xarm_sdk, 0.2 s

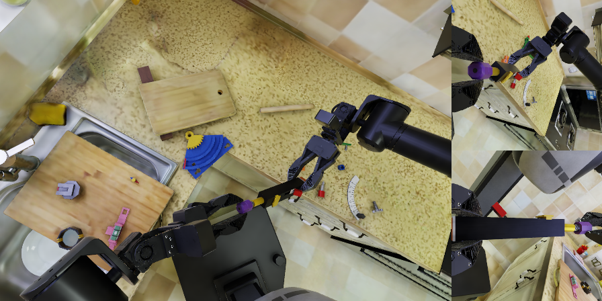R 277 -215 138, -54 77 -33, 75 27 -60, 32. L 294 -20 245, -7 -87 -49, -100 9 -1, 26. Camera 363 79 799, 13 -20 -97, -36 -92 14
right.set_servo_cartesian([277.1, -215.2, 138.2, -119.0, -46.7, 57.0])
right.set_gripper_position(294)
left.set_servo_cartesian([294.5, -19.5, 244.9, -178.4, -60.5, -96.4])
left.set_gripper_position(237)

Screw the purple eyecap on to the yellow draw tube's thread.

right.set_servo_cartesian([277.1, -215.1, 138.3, -119.0, -46.6, 57.1])
right.set_gripper_position(0)
left.set_servo_cartesian([294.0, -22.5, 242.8, -178.3, -60.5, -96.4])
left.set_gripper_position(194)
